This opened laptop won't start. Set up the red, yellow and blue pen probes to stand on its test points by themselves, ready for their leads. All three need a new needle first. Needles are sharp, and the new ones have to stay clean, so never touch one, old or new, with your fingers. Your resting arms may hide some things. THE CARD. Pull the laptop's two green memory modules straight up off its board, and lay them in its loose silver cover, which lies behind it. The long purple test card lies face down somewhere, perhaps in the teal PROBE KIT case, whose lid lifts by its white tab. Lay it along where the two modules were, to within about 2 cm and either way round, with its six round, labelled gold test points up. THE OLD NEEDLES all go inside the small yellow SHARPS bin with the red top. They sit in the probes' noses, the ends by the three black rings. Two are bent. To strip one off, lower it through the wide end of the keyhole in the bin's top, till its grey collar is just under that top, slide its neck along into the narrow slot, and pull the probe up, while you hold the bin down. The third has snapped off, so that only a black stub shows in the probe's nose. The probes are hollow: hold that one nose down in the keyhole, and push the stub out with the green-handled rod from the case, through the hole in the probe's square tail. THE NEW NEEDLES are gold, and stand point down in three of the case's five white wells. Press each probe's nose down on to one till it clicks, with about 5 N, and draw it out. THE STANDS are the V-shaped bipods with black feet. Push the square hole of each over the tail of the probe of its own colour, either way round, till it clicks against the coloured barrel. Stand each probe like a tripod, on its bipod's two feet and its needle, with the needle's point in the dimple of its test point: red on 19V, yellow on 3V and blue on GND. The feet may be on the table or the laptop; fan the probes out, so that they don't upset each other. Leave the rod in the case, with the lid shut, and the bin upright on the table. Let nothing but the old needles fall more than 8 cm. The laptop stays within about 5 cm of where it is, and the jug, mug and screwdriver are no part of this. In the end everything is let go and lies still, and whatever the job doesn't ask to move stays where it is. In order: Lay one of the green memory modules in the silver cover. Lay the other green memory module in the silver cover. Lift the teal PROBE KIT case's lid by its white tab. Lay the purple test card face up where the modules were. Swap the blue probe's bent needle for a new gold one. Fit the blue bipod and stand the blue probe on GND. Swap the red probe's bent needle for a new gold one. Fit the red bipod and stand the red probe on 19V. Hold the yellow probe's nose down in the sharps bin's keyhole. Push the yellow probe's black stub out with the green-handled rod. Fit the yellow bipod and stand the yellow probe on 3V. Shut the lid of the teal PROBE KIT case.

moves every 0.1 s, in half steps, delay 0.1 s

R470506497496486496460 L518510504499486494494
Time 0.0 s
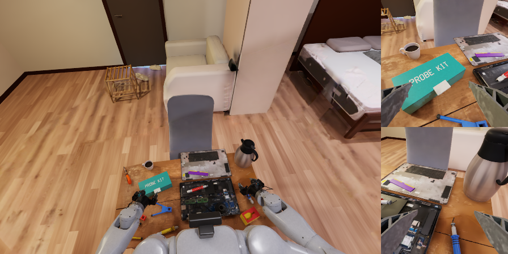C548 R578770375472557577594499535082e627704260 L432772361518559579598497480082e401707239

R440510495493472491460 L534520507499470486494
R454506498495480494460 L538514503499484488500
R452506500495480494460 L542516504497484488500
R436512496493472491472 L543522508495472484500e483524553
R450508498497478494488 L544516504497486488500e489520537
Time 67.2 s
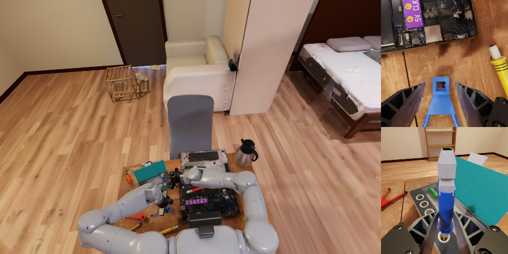C548 R445782385412545517519500598018e568721348 L457803345529596498493500400043e395702296

R498504498
R498504498
R498504498
R498504496
R498502498
hold
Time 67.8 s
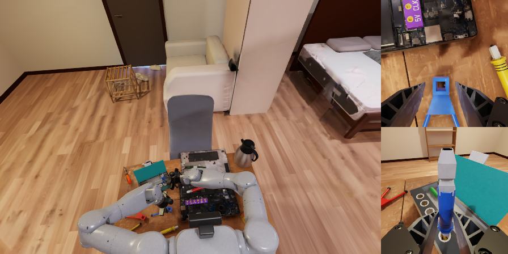C548 R445783385412545517519500598018e567721348 L457803345529596498493500400043e395702296

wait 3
R502502498 L500524500
R502502496 L500540500
R504504496 L499546494
R504502498 L498536496
R504506500 L498520496
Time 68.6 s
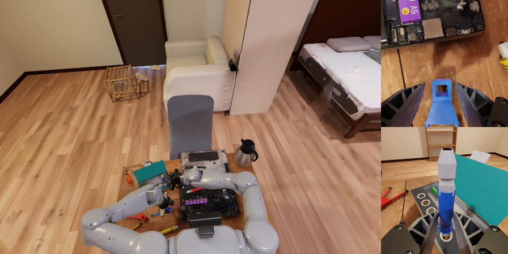C548 R445783384412545516518500598018e567722348 L458810345529596498493501400043e396704298

R502508500 L498508498
R502510502 L498504498
R500510500 L496504498
R500512500 L496504498
R500514498 L496504498
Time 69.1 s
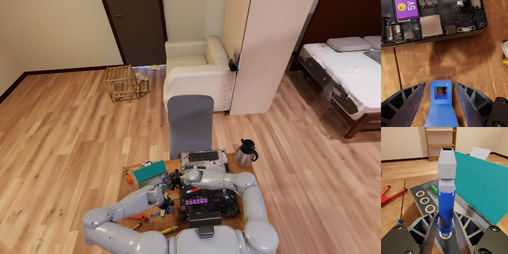C548 R445785384412545517519500598018e567723347 L458811345529596498493500400043e397705299

R500514498 L498504500
R500512498 L498502500500500500460
R500514500 L498500500500500500460
R502518498 L500500500500500500471
R502518498 L500500500500500500473
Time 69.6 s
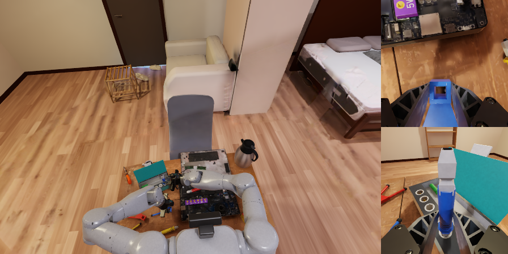C548 R445787385412544517519500598018e566724347 L458811345529596498493500400028e396705299

R502514498 L500500500500500500473
R502506498 L500500500500500500473
R504506498
R504506498
R504506498
R502506498
R502506498
R502506498
R502506498
R502506498
R502506498
R502506498
R502506498
R502478498 L500476500
R502452498 L500450500
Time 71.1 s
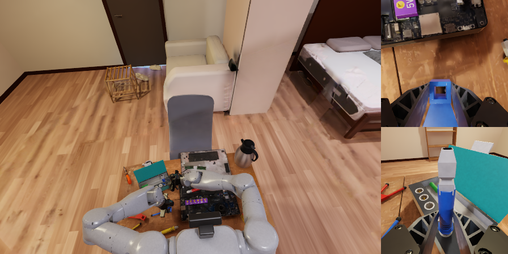C548 R445788384412545517519500598018e566724347 L458811344529596498493500400028e396705298

R500428504502500504490 L503414508502488500490
R495414512503500506490 L505394510502476500490
R510432505504492504490 L513402515502476498490
R522444500504486504490 L519418518504478500490
R534454501502486504490 L521426518502478500490
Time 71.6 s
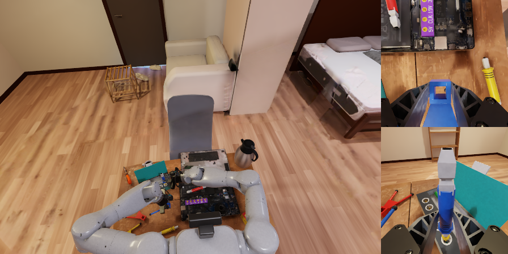C548 R447776382411545512514501599018e571718348 L458791345528596501509499400028e393699291

R522466504502490504490 L515450513502486498490
R526480502504488502490 L516454519504488500490e500504502
R535488493504480502490 L526444522502482502490
R546488498502478502490 L538436523500482498490
R530488505502488502490 L527458516502490498490
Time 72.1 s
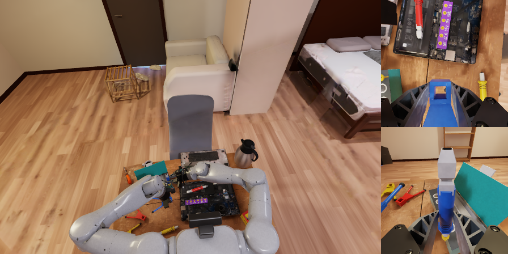C548 R456773379410544498498502600018e577714348 L463777349526596506526499403028e394697292

R528488504504488502490 L528460524502490500490
R537488491502478502490 L538452527500484500490
R546490498502478502490 L543442538504484500490
R528490506504488502490 L518460528504492504490
R528490502504488502490 L517462532503492506490
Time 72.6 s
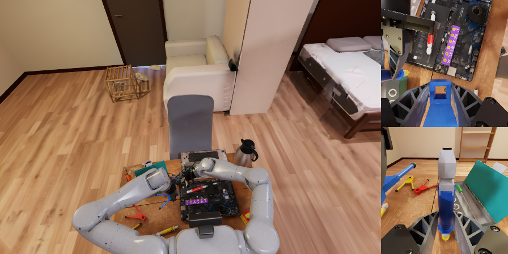C548 R466773377412544483482502598018e580712348 L472766355526596509538499408028e397688301

R537488493502478502490 L535458531500486502490
R544490498502478502490 L539448539504488504490
R526490504504488502490 L524466528504492502490
R526492500504486502490 L526466528502494502490
R535490493502480502490 L534462529500490502490e540446530
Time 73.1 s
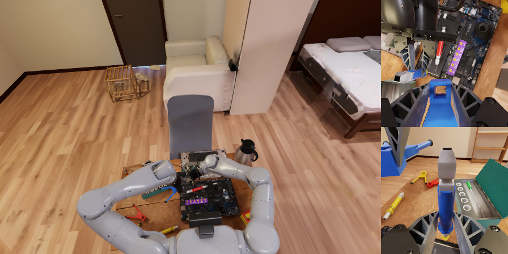C548 R475774374415544470467502594018e581711348 L480756362524596512547499412028e404675309

R532492499504482502490 L533458533504492502490
R524490498504486502490 L526466526502494502490
R512490501502492502490 L517480515e529462509
R514490501502490502490 L515490515502496500490e531460509
R518490498502488502490 L513496513
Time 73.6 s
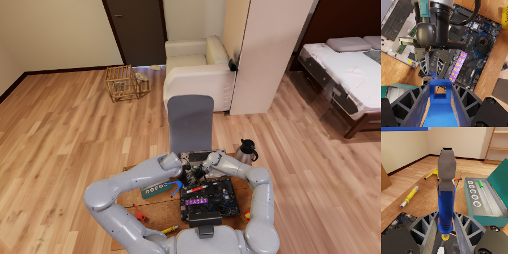C548 R483774372420544459455502589018e581711348 L487749367523596514553499415028e412665315

R516490499502490502490 L515496515502496502490
R512490499504490504490 L513496511e532468507
R508490501504492504490 L513496509500498500490e534462503
R506492501502494502490 L505496508
R506492501502494502490 L505496508500498502490
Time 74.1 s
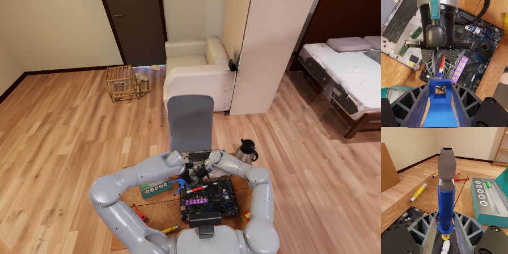C548 R487774370424544452448501585018e580711348 L490749370522596515555500417028e419658316

R504492500502494502490 L507498507e528470500
R504492500502494502490 L507498507500498500490e534462497
R502492500502496502490 L503496506
R500492502 L502496504
R498492502 Le508490497
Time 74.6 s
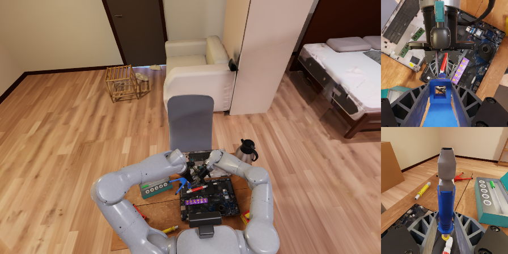C548 R490774370426544450444501583018e580711348 L491749372521597515556500417028e424653317

R496492502 Le508490497
R496492502
R496492502
R496492502
R498494502
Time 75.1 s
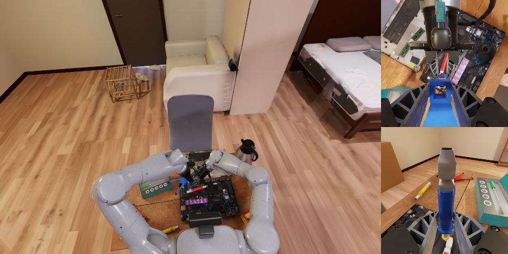C548 R489774370426544449444501583018e580711348 L491748372521597515556500417028e425651317

R498496502
hold
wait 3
L500510500
L500520500498500502490
L498528498e521492510
